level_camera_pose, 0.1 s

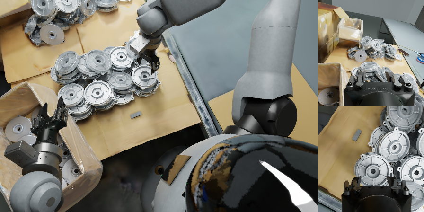R -56 856 441, -14 99 -6, -78 -7 62, 66. L -324 645 220, -21 44 87, 92 -21 33, 51. Camera 1026, 0 95 31, 100 0 0
R486714360486599494422493562066 L419661305479544587592479533051

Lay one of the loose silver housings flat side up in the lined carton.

R485719360487599491422495562066
